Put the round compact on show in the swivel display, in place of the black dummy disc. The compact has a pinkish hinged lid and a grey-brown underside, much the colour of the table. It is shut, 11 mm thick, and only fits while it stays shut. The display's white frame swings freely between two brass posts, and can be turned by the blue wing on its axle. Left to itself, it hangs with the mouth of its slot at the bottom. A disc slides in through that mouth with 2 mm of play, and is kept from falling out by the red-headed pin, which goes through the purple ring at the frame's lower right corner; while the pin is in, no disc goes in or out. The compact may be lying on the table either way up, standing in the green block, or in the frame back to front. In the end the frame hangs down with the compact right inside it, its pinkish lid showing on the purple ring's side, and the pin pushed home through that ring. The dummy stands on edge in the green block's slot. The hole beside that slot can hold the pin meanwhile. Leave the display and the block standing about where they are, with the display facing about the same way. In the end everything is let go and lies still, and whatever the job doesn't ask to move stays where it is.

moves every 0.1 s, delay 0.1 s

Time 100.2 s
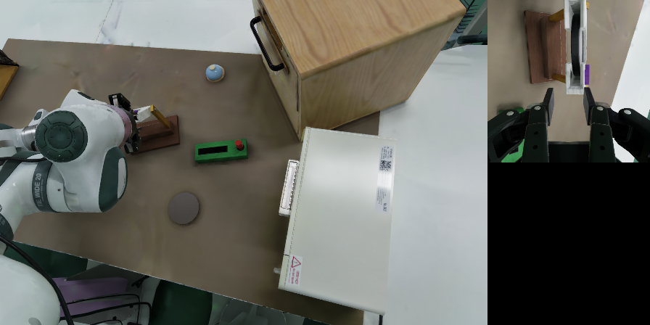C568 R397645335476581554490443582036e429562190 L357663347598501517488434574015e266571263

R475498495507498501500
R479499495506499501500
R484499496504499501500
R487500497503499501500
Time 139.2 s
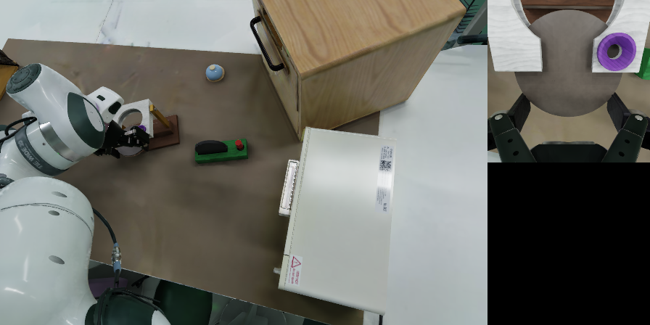C568 R387668322500600500599500516084e441569219 L357663347598498517498400504015e267571264

R496500512
R497500512
R497500511
R497500508
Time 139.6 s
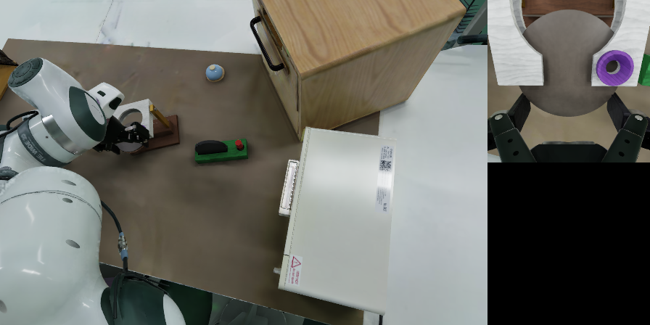C568 R387668325500600500599500516084e442571223 L357663347598498517498400504015e267571264

R498500506
R498500504
R498500502
R498500502
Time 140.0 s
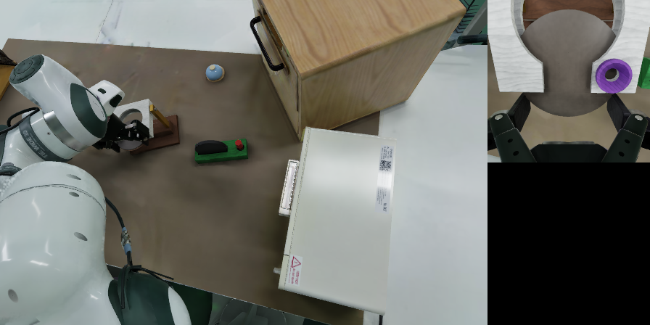C568 R387668326499600500599501516084e442572224 L357663347598498517498400504015e267571264

R498500502
R499500501
hold
hold
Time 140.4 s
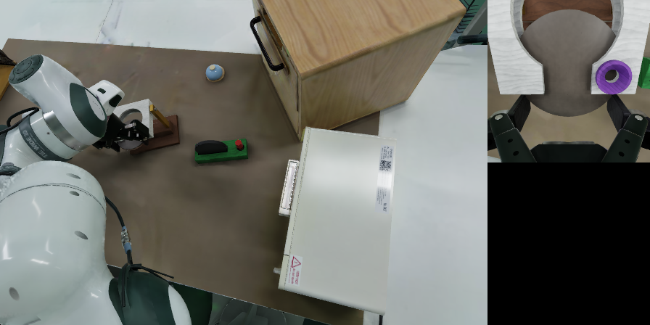C568 R386668326500600500599500515084e442572224 L357663347598498517498400504015e267571264

hold
R499500500500500500514
hold
hold
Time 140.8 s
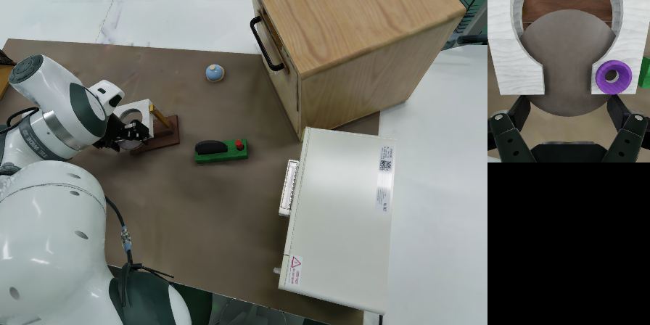C568 R386668326500600500599500514085e442572224 L357663347598498517498400504015e267571264

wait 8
R501498496
R501497492499500500500
R502495487498500500500
R502494483
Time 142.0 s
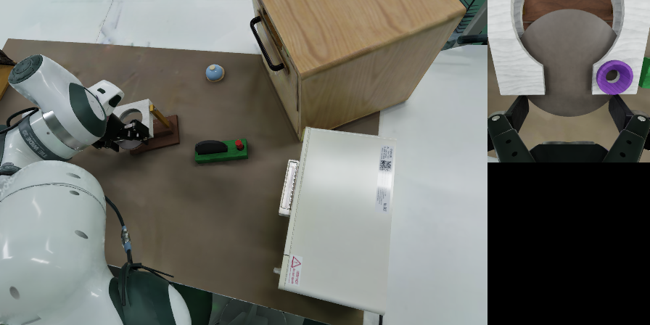C568 R386668326500600500599500514087e442572224 L357663347598498517498400504015e267571264

R503492481498499500500
R504491481
R506492481498499500500
R507494480
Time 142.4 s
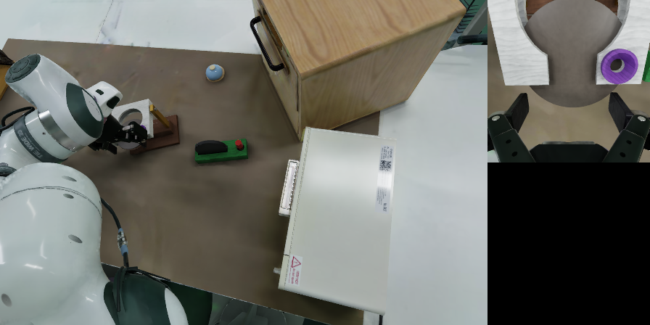C568 R386667324499600497599501514087e442571223 L357663347598498517498400504015e267571264

R507495480
R507496481
R507497484499498499460
R507498487500498499460
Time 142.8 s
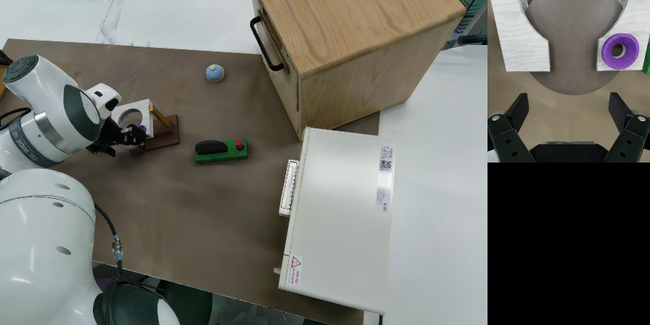C568 R386665321499600496599501513087e441570221 L357663347598498517498400504015e267571264

R506499489500499499460
R506499490500499500460
R506499490500499500460
R505499492500499499460
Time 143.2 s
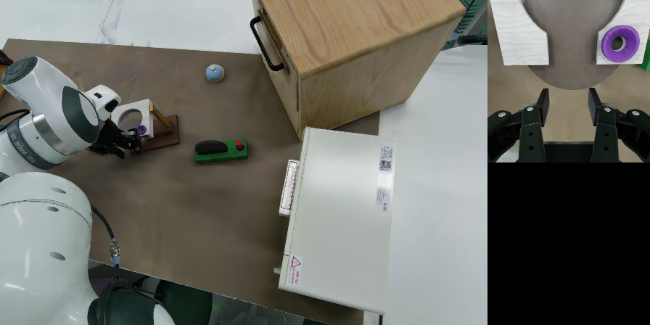C568 R386665319499600495599501514041e440569219 L357663347598498517498400504015e267571264

R504499495501499499465
R501499498501499500480
R499499500501500500493
R499500502
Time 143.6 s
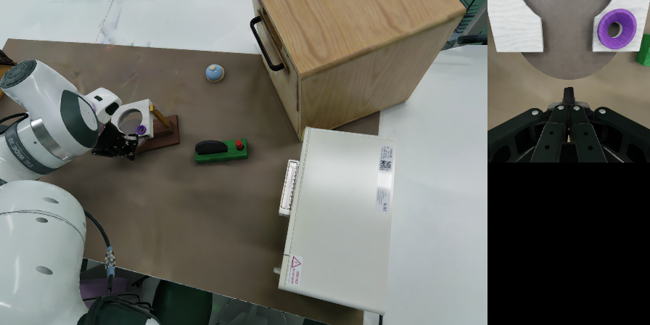C568 R388665317501600495599500515000e439568217 L357663347598498517498400504015e267571264

R498501503
R498501504
R498501504
R498501503
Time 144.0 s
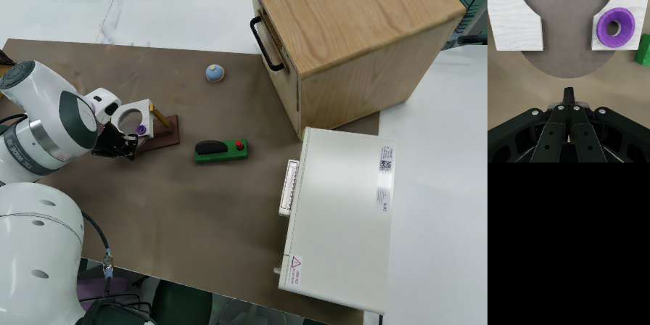C568 R388665317501600496599500515000e439568216 L357663347598498517498400504015e267571264

R498501502
R499502502
R499502501
R499502501
R499502501
R499501501
hold
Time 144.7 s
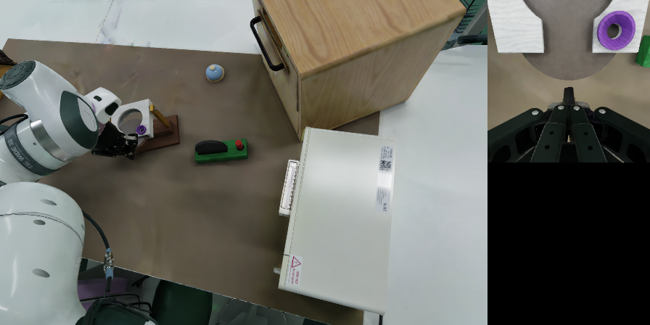C568 R388665317500600496599500515000e439568216 L357663347598498517498400504015e267571264

hold
hold
R499499504
R499499507
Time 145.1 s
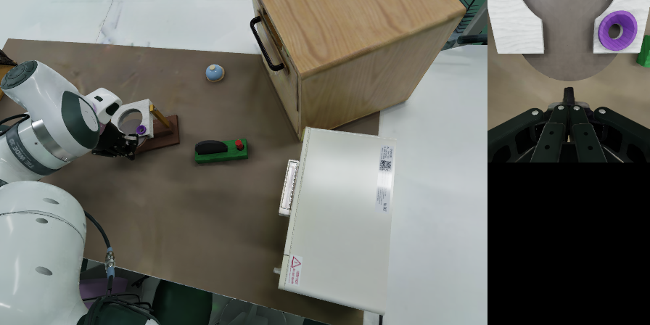C568 R388665317500600496599501515000e440568217 L357663347598498517498400504015e267571264

R498500514
R497500520
R495501525
R494501527
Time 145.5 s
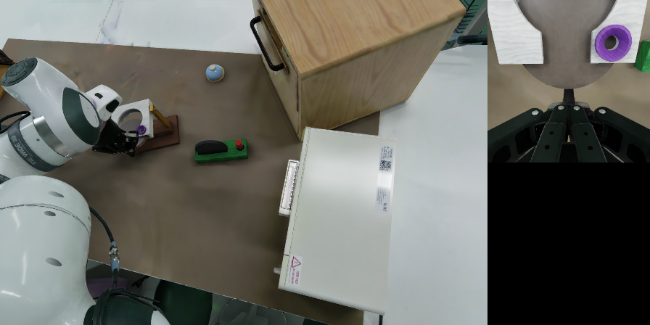C568 R387665322500600497599500514000e441570220 L357663347598498517498400504015e267571264

R495501527
R496501526
R497500520497500499500
R498500516497500499500
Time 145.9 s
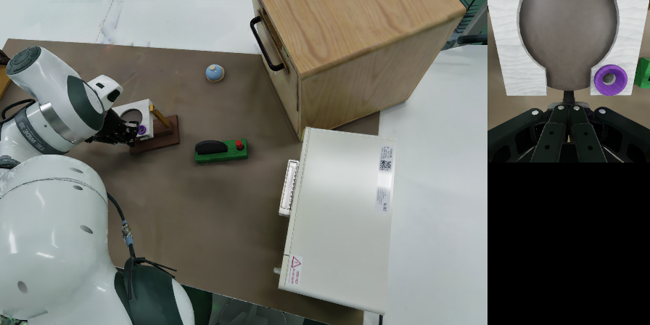C568 R386666329499600498599502514000e443573227 L357663347598498517498400504015e267571264

R499499509497499498500
R500498505498499498500
R501497504
R501497504
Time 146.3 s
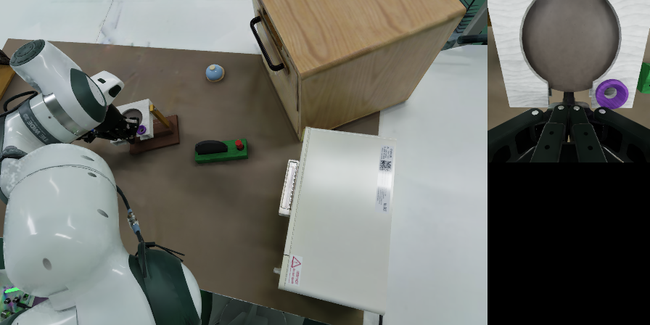C568 R385666330498600496599502515000e443576230 L357663347598498517497400504015e267571264

R502497504
R502497504
R502496501
R502496498
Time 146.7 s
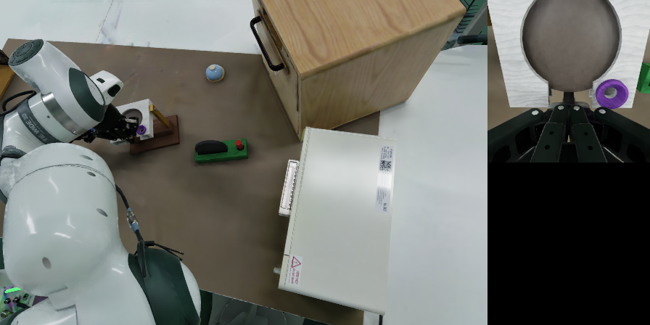C568 R385666330499600496599501515000e443576231 L357663347598498517497400504015e267571264

R503488493
R504480488
R504466485501502500500
R504455483501503500500
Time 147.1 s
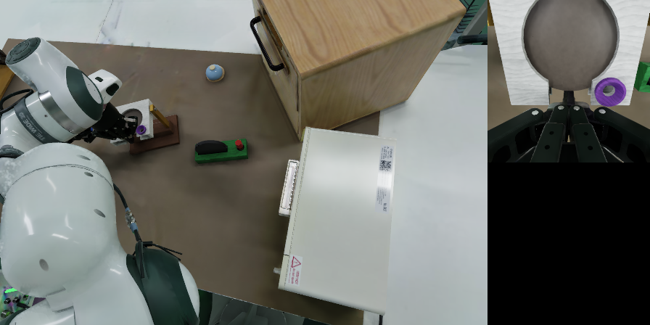C568 R385663330499600496599501514000e442575229 L357663347598498517497400504015e267571264

R505455483503508500536
R505460483505513500536
R505469485507518501535 L500500500497500500490
R505477486508522501522 L500500500494500499490
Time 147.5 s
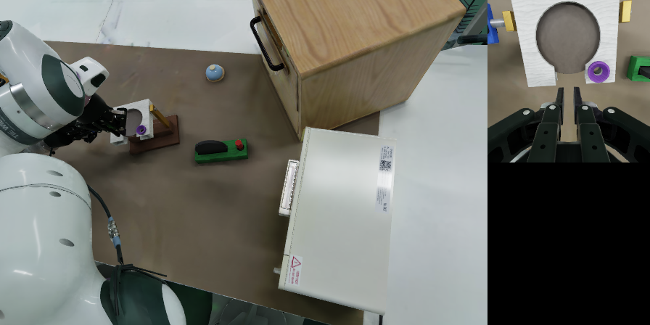C568 R385651330498600501600502506020e440571223 L357663347598498517497400505015e267571264

R505485488510524502510 L500500501487500498490
R505491490511525503500 L500500501482500497490
R506497491511525504500 L500500501477500497490
R508500491511526504500 L500500501474500496490
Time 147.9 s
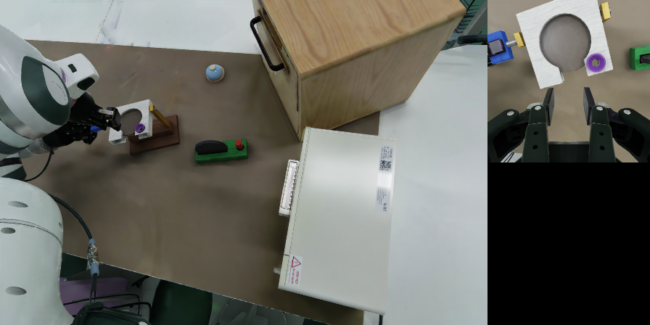C568 R383643331494599513598508481036e437567214 L357663347598498517495402520015e267571264

R510503492511526505500 L499500501473499496490
R512503492511526505500 L499500501472499497490
R513504492511527505500 L499500501472499497490
R514504493511527505500 L499501502472499497490
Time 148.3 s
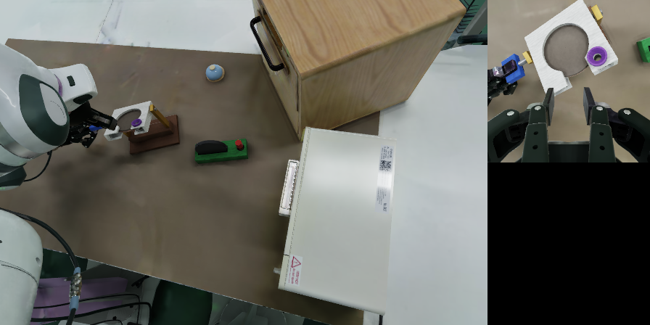C568 R382641332491597524590518459036e433565206 L357663347598498517490412546015e267571264

R514505493511527506500 L499501502473499497490
R514505493511526507500 L499501502474499498490
R515506493511526509500 L499501502479499499490
R515506494511526509500 L499501502484499500490
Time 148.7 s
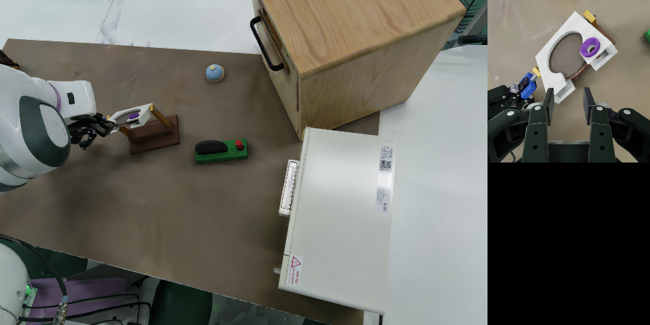C568 R381640333490593535577530444036e429564199 L357663347598498517487425565015e267571264

R516507494510526510500 L499501502490499501490
R517507494510526510500 L499501501494499502490
R517509495510526511500 L499501501497499502490
R518511495510526511500 L499501501498499503490
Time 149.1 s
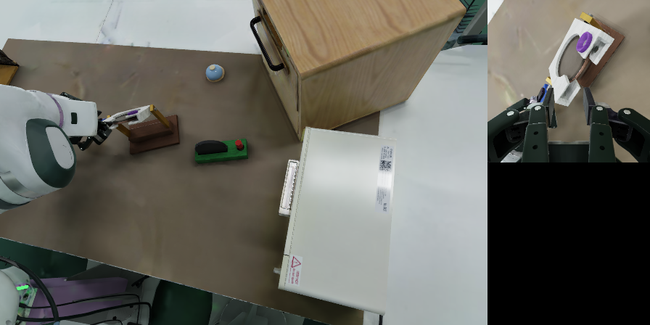C568 R381639334488588547558545432036e426563193 L357663347598498517486433573015e267571264

R517515495510525512500 L499501501499499503490
R517518495509523511500 L499501501499499503490
R517518494507518508500 L499501501499499503490
R517519494506517507500
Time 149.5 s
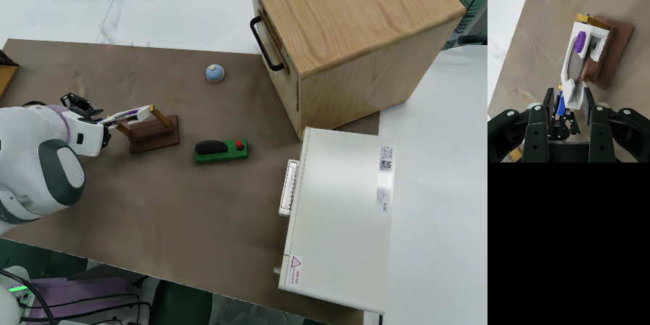C568 R381640335486581557535558426036e423563190 L357663347598498518486434573015e266571264

R517518495506517508500
R517518495505516507500
R517517495505514506500
R518516495504513505500
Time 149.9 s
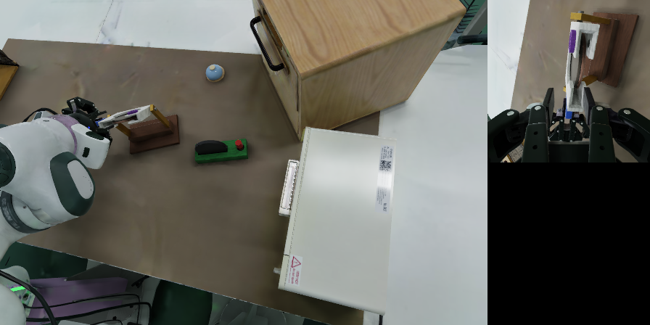C568 R380642335486577563520564426036e421564189 L357663348598500519486434574015e266571264

R518514495503510502500
R518513495502507500500
R517511495501506499500
R517510494501505498500
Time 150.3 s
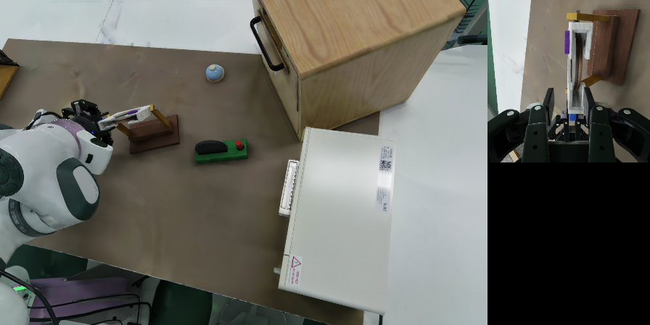C568 R381643335486574565513567427036e420564189 L357663348598501519486434574015e266571263

R517510494501505498500
R516510494501505498500
R514509495501504498500
R510506496501503498500
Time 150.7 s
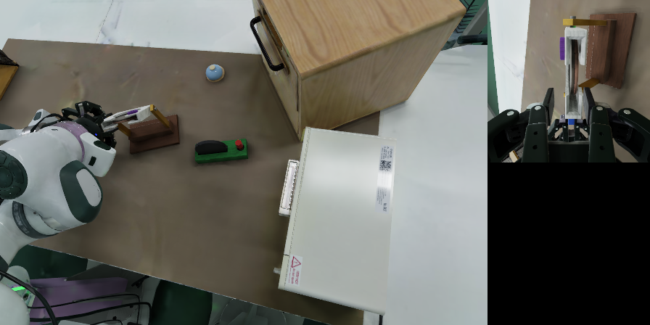C568 R383644335488574566511567427036e419564188 L357663348598501519486434574015e266571263

R505502498
hold
hold
R498499501
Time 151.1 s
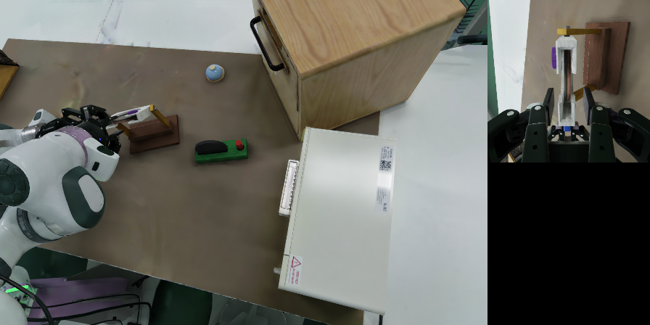C568 R385646334491574567511567427036e417565186 L357663348598501519486434574015e266571263

R498500501
R498500501
R498500501
R498500501
R498500501
R498500501
R498500501
R498502504 L500500499
R497504506 L500500500
R497509513
R496513518501500501500
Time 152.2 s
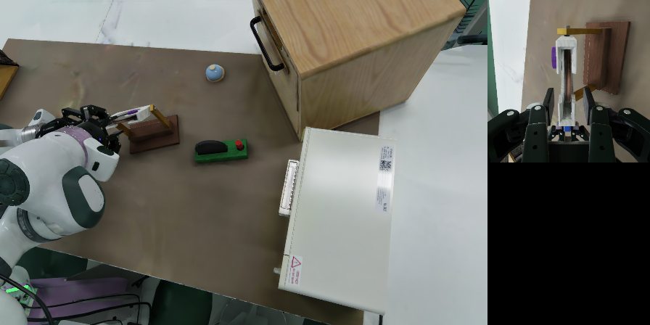C568 R385647334491574567511567427036e417565188 L357663348598501518487434574015e266571263

R496516522
R496515522
R496511518
R496508515
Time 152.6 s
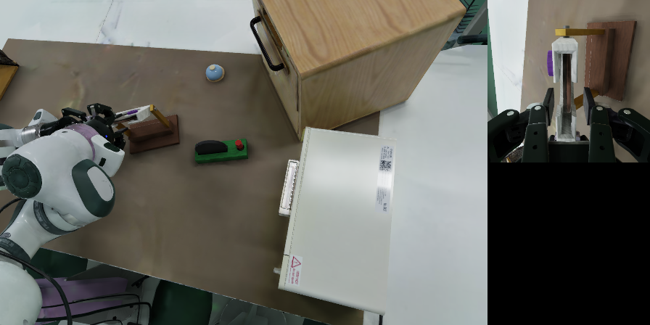C568 R384652340492574567510568427036e417565195 L357663348598501518487434574015e266571263

R496506512
R496505510
R497505509
R498503507
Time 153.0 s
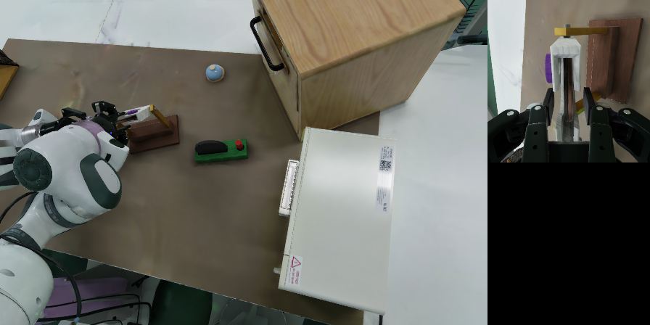C568 R384655342490574567509568427036e418566199 L357663348598501518487434574015e266571263

R498504507
R498504507
R499503506
R499500505
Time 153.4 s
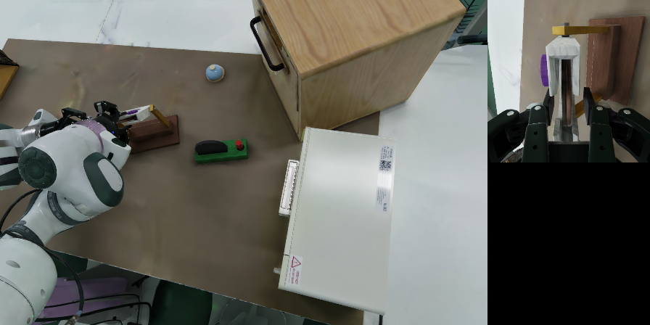C568 R383657343490574567509568427036e417566201 L357663348598501518487434574015e266571263

R499498504
R499497503
R499498503
R499498503
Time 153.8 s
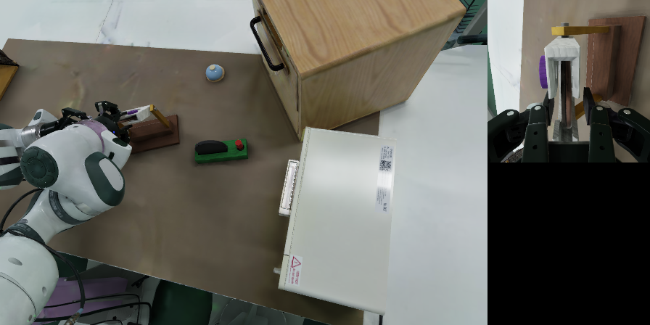C568 R383657344490574567509568427036e417567202 L357663348598501518487434574015e266571263

R500498503
R500499502501500499464
R501499502501500499464
R501500501501500499465
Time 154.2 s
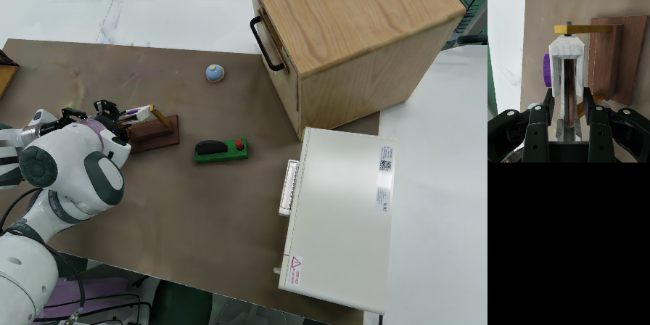C568 R383657344490573567509568427027e417567202 L357663348598501518487434574015e266571263

R501501501500500499481
R501501501500501499488
R501501501500501499488
R501501500500501499488
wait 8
R502499498
R502498495
R503493489
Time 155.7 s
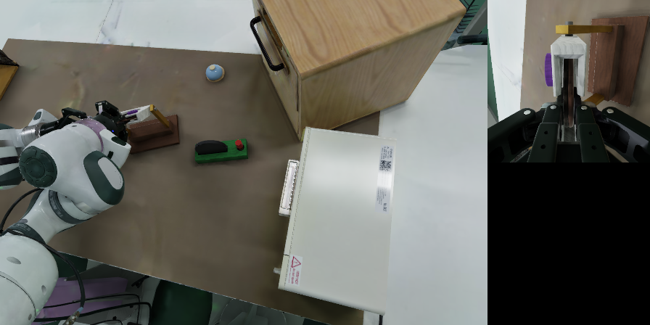C568 R383656344490573568510568428012e417567202 L357663348598501518487434574015e266571263

R503489482
R504484477
R504482474
R504481473
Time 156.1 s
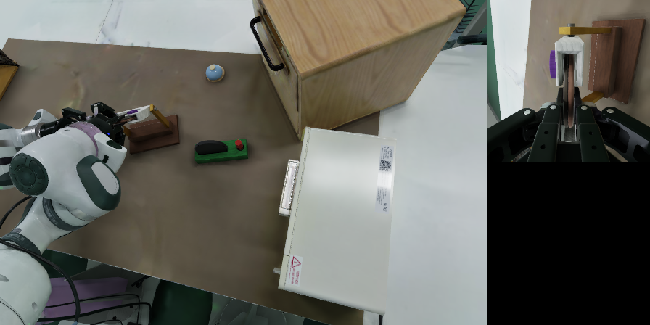C568 R384651340491572569510569429012e417565195 L357663348598501518487434574015e266571263

R505481472
R506480471
R507480470
R507480469
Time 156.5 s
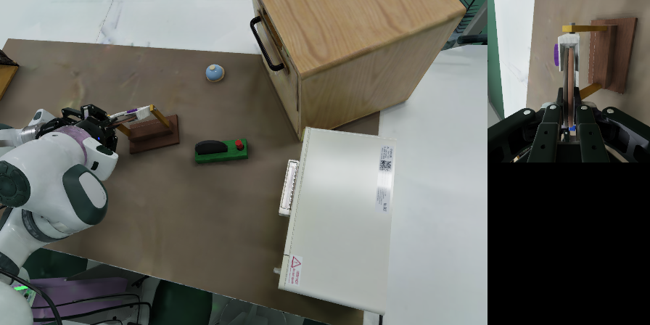C568 R384643334491572569509570429012e418565185 L357663348598501518487434574015e266571263

R507481470
R507486475
R508489478
R508493481
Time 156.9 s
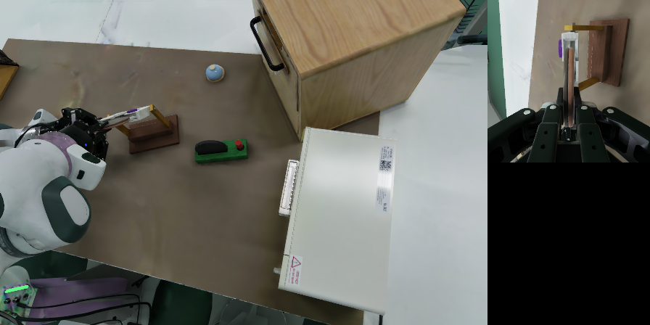C568 R384635328491571570509571430012e417566175 L357663348598501518487434574015e266571263

R509500482496498500490
R508508482494498500490
R507513482493498500490
R507518484493498499490
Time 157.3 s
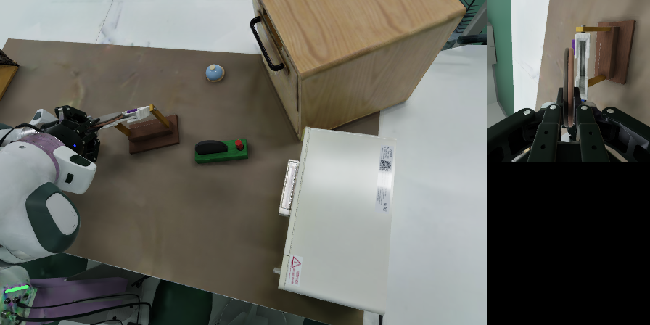C568 R385628326491569572509573432012e416567170 L357663348598501518487434574015e266571263

R506518484493498499490
R506518484493498500490
R507517484492498500490
R506518485493491493490
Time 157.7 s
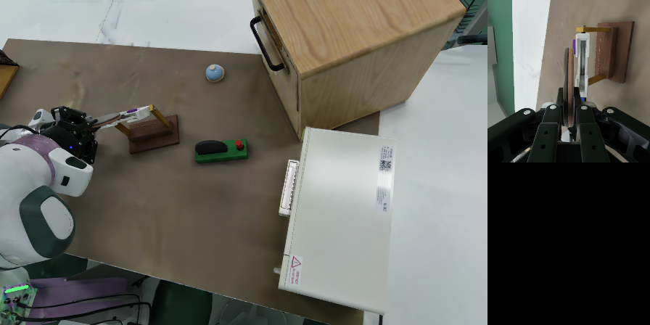C568 R385627324492569572509573432012e416567167 L357663348598501518487434574015e266571263

R506521487494484486490
R505523489496471474490
R506525490498462464490
R506526491498455458490
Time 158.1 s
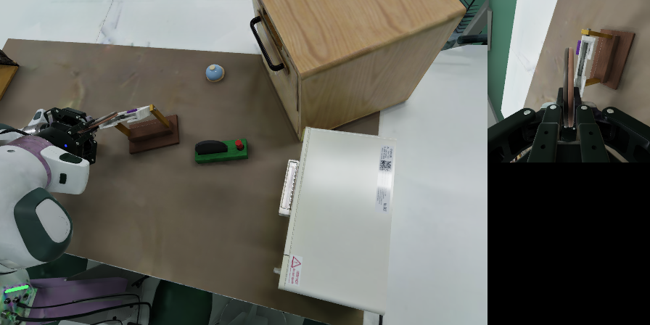C568 R385625323492568572539569439012e418567166 L357663348598501518487434574015e266571263

R504528493498452455490
R503529495498451454490
R502531496498450453490
R501532496498450453490
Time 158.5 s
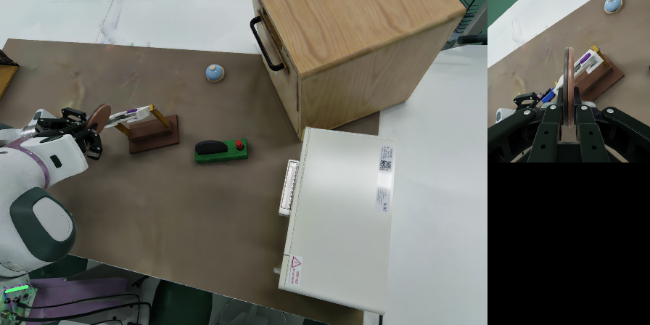C568 R386624322492568573587540472012e424566166 L357663348598501518487434574015e266571263

R501532497498450453490
R501533497499449453490
R501533497499449452490
R500533497499449452490
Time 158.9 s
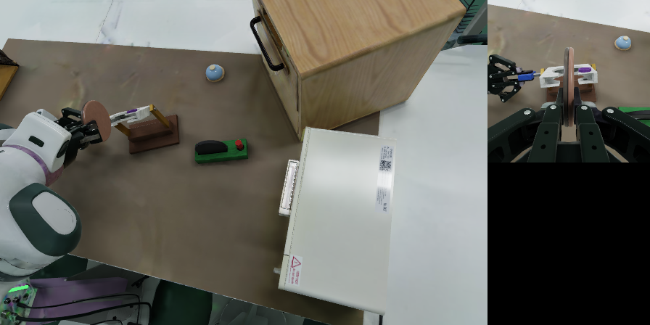C568 R387623322491568572599499513012e428564167 L357663348598501518487434574015e266571263

R500533497499449452490
R499533496499449451490
R499534497499449451490
R499534497499450451490
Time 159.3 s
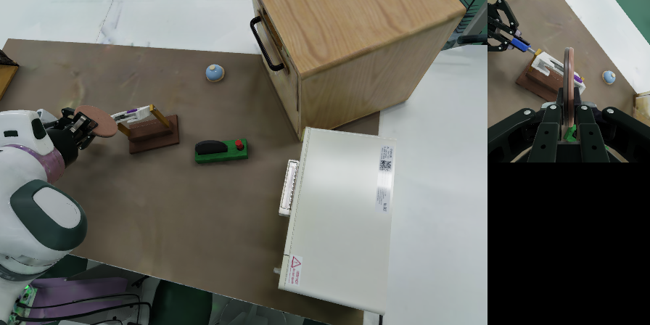C568 R387623322490568572570453554012e434563169 L357663348598501518487434574015e266571263

R499534497499450451490
R499534497498457457490
R499534497497464464490
R499535497495476475490
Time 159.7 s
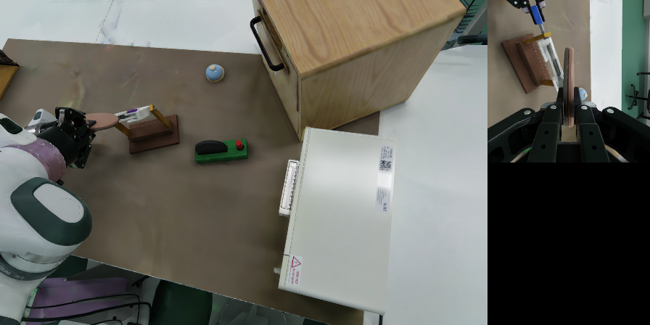C568 R387623322489568572509428569012e438563170 L357663348598501518487434574015e266571263

R499535497493485484490
R499534497492492490490
R499534497492495493490
R499533498493496495490
